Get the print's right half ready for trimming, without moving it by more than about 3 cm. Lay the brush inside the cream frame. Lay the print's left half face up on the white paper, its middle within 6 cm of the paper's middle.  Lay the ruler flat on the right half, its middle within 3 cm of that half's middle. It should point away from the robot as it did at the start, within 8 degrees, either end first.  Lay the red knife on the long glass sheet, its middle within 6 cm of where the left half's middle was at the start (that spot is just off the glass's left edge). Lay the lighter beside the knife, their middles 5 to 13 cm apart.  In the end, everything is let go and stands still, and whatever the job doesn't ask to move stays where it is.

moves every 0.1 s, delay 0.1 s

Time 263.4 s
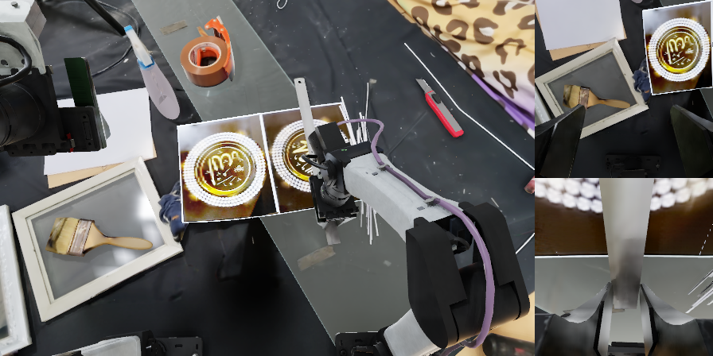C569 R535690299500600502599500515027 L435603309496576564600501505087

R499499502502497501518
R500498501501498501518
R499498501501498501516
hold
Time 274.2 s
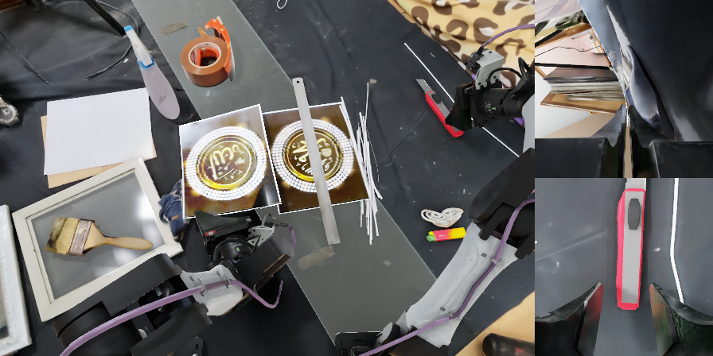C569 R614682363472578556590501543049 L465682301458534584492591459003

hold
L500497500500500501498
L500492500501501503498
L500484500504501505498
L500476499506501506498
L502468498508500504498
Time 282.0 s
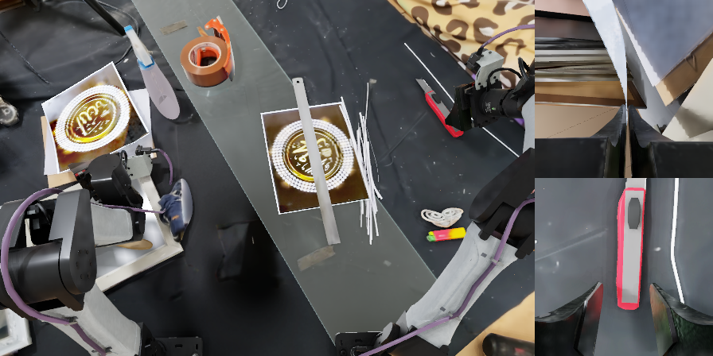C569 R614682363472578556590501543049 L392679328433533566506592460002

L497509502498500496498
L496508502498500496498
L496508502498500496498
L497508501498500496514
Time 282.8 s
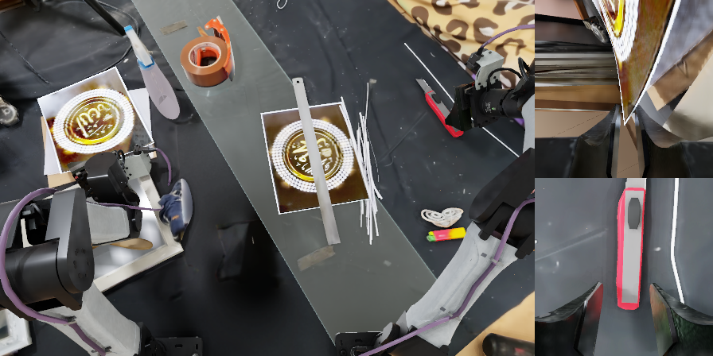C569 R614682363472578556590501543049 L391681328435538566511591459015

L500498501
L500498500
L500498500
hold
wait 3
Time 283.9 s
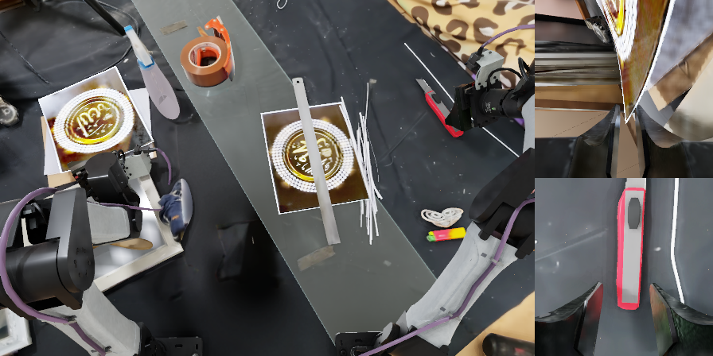C569 R614682363472578556590502543049 L392681328435537566510591460016

R500522516 L521489475
R498525519 L517480477
R497525519 L509465481503497500500
R499521518 L506456485506497500500
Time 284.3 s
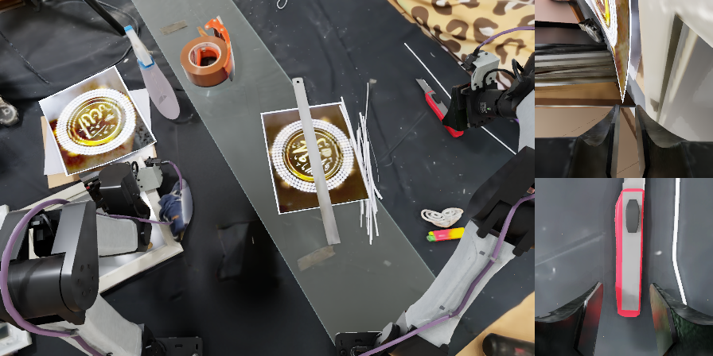C569 R614685365473579556591503541049 L399682321436541566509588454016

R501516515 L503454485505496498500
R503514514503501499500 L499457482503494497500
R503512512 L492462476500492495500
R502513510 L487464474500490493500
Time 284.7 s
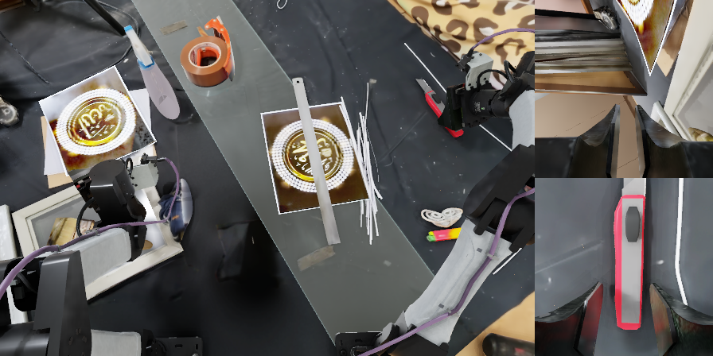C569 R613687367473578556591502541049 L400670318436540565508588454016

R501513509 L481465474500488492500
R500514508 L477467474500487491500
R500514507 L482476479501489492500
R500514507 L486480481501491492500
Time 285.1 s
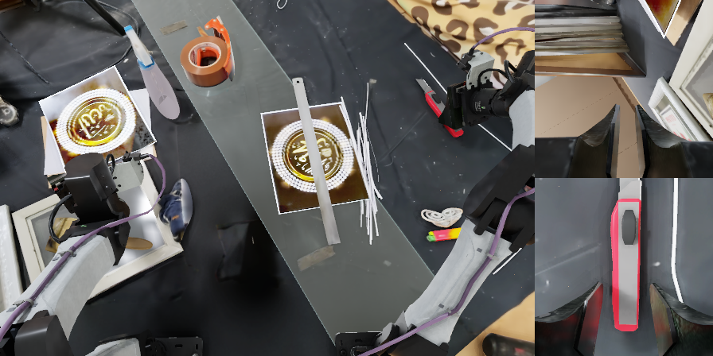C569 R614687367474578557592501540049 L395661311432546557516585450016

R499512506 L488482484502492493500
R499507505 L488479486504492493500
R499503503 L489476489507493494500
R499503502 L493478493508494495500
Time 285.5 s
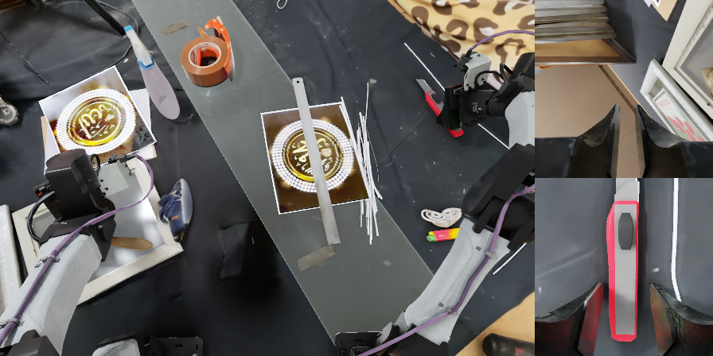C569 R614690369474577558592501540049 L391660306431554548524580445016

R499503501 L494478494509495495500
R499503500 L494478495509495496500
R499503499 L493476495510495496500
R499503498 L493475496510495497500
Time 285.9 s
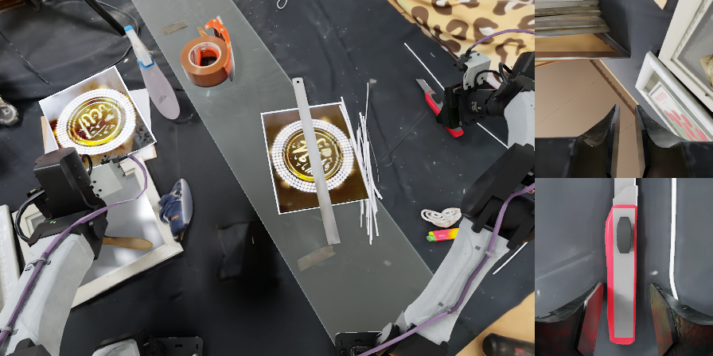C569 R614690369474577558591500540049 L389659303431557545528578443016

R499503498 L494475496510495497500
R499503498 L495476497511495497500
R499503498499500500460 L497477498511496497500
R499503498499500500460 L498478500512496498500
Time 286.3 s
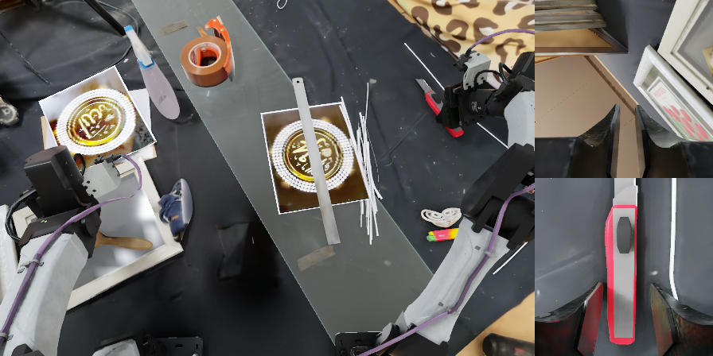C569 R614690369474577558591500540041 L388658302431559542530576443016

R499503498499500500467 L498478501512497499500
R498503497498500501472 L498478502512497499500
R498503497498500501472 L498478502512497499500
R498503497498500501472 L498480502511497499500
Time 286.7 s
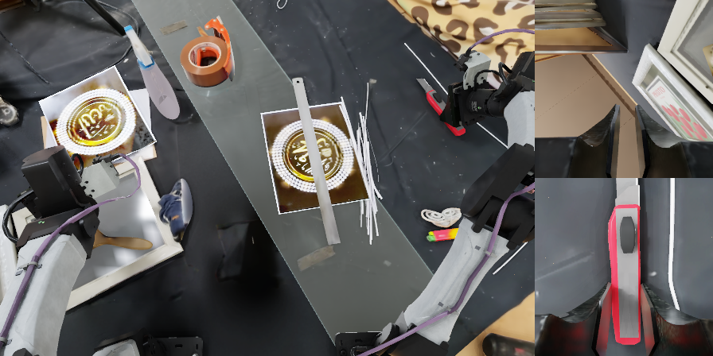C569 R614690370474577559591500540029 L388657301431558543531578445016

R498503497 L499488501507498499500
R498503498 L500496501503499499500
R498502498
R499502498
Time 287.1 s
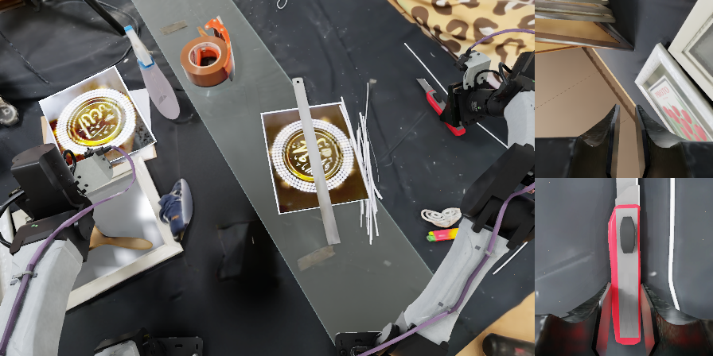C569 R614690370474577558591500540029 L387653302430555546533581452016

R498502498
R499502498
R499502499
R499502499
R499502499
R499502499
R499497499
R499493499
R499483499501500499490
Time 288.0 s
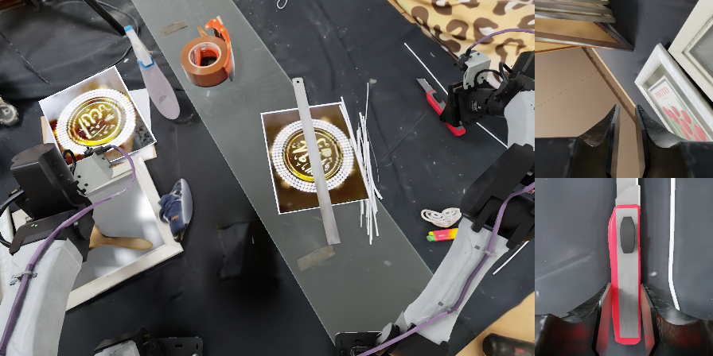C569 R614690370474577558591500540029 L387652302430555546533582452016

R499473499502500499490
R498460499506500497490
R496447498509500496490
R484442496510499495490
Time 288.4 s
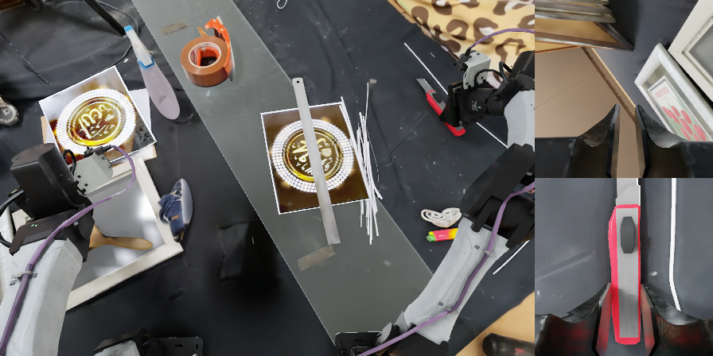C569 R613690369474578557591501540029 L387652302430555546533582452016

R476437498512499494490
R471436505515499493490
R470436511517499492490
R471440513518499492490
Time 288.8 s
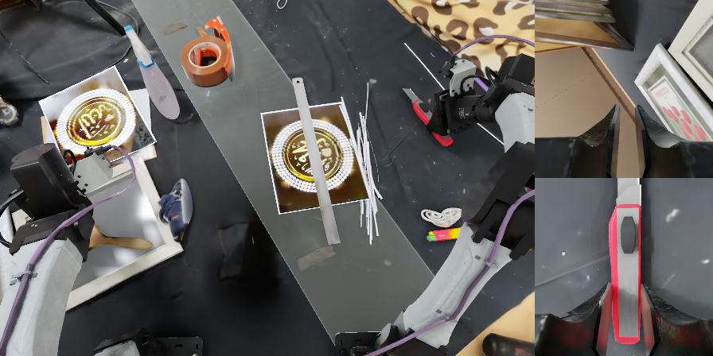C569 R601687361471580552590506542029 L387652302430555546533582452016

R473445512517500493490
R473449511516501493490
R473450511516501494490
R471450511516501494490
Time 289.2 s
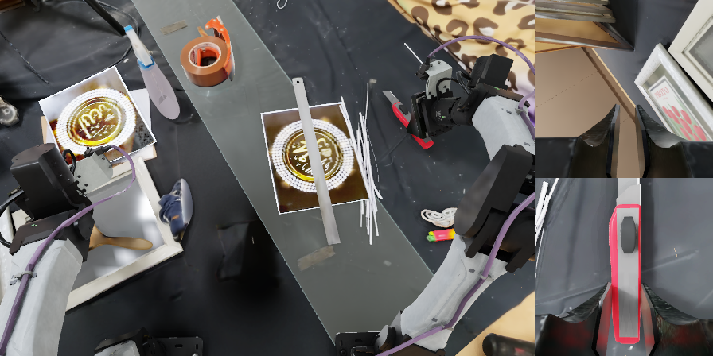C569 R588685358470581551589505545029 L387652302430555546533582452016

R471450511516501494490
R471451511516501495490
R470452511516502495490
R470453511516502496490
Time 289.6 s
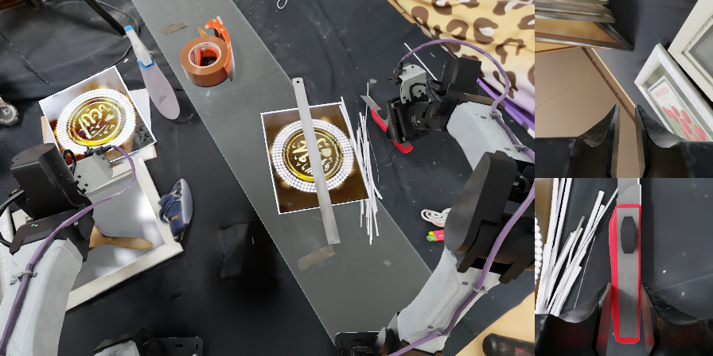C569 R574684354470582549589504546029 L387653302430555546533581452016

R469454511516502496490
R468454511517502497490
R468455511517502498490
R468455511517502498490
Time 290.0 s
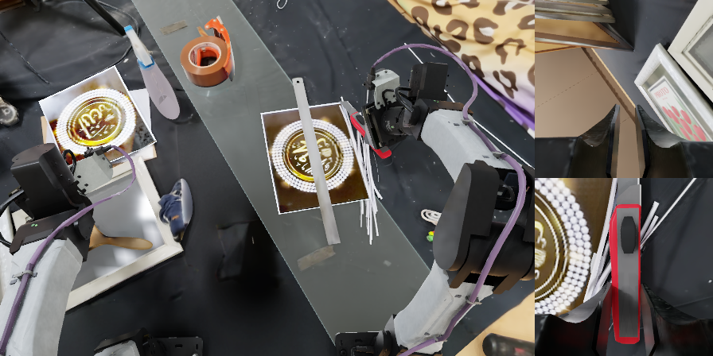C569 R561684350471583548588503548029 L387653302430555546533581452016

R468456513517502498490
R466456512516502499490
R465456512516502500490
R465457511516503500490
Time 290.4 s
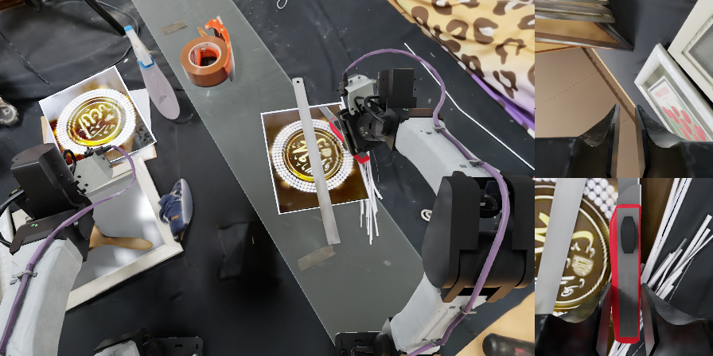C569 R547684346471584547587503550029 L387653302430555546533581452016

R465457511516503501490
R464457511516503501490
R464458512516503502490
R463458512516503502490
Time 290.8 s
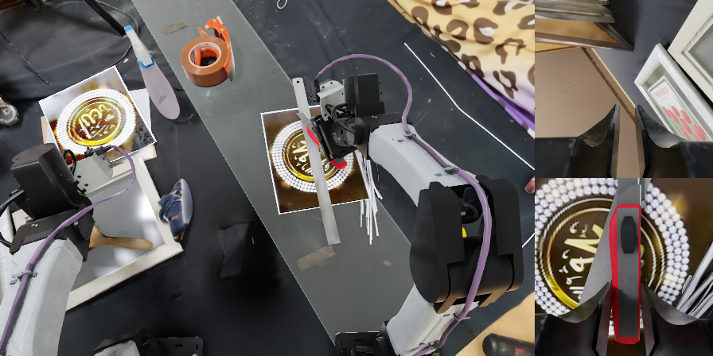C569 R534684342471584545586502551029 L387653302430555546533581452016

R463458512516503503490
R462458512516503503490
R462458512516503504490
R461458512516503504490
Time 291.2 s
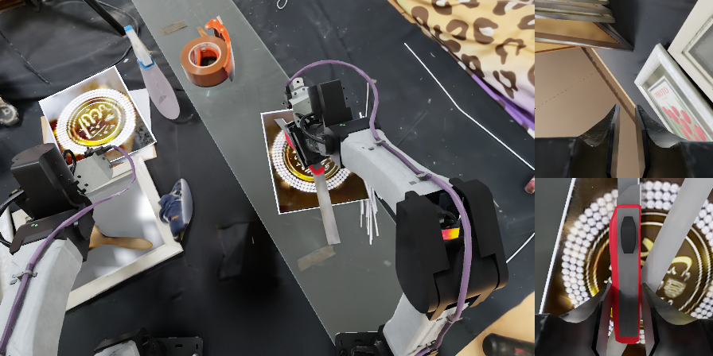C569 R520684338471585544585501553029 L387653302430555546533581452016

R460458513516503505490
R458458514515503505490
R457458516515504506490
R456459518515504507490
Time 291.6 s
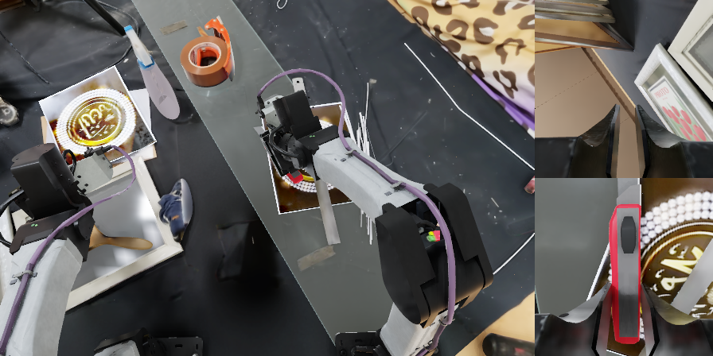C569 R508683333472585544584500554029 L387653302430555546533581452016

R456465516513504506490
R457473514511504506490
R457478513510503505490
R471477514510504505490
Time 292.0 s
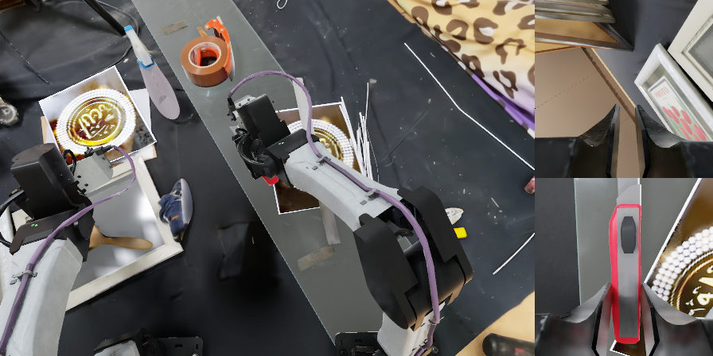C569 R494682331470584546584500555029 L387653302430555546533581452016

R479482516510504506490
R485487518510504506490
R485489520510504506490
R488491522511503507490
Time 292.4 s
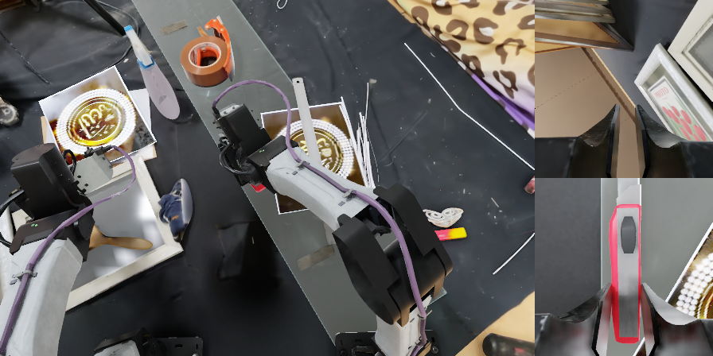C569 R488686329471585545584499555029 L387653302430555546533581452016

R488488522512502507490
R491488521512502507490
R493487519511502506490
R495489517510502506490
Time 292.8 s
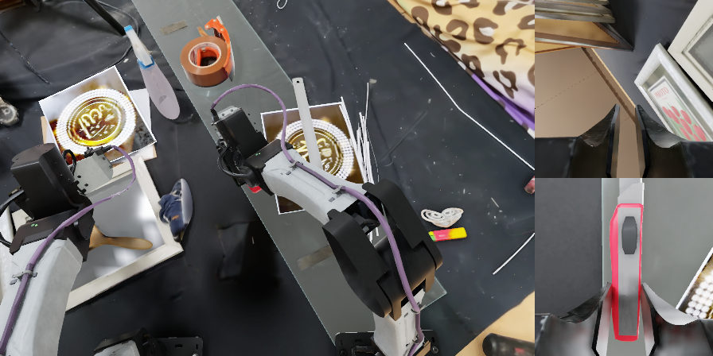C569 R486688330470583547584500554029 L387653302430555546533581452016

R496491516509502505490
R496493515509502505490
R497495514508502504490
R498496513508502504490
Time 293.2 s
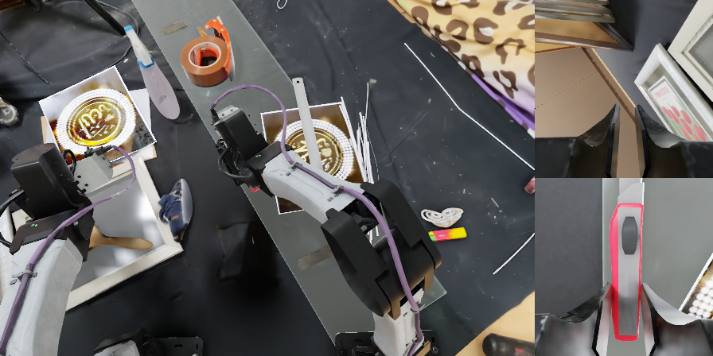C569 R485689331469582548584500554029 L387653302430555546533581452016

R498498512507502503490
R499498511506502503490
R500498510506502503490
R500498509505502503490
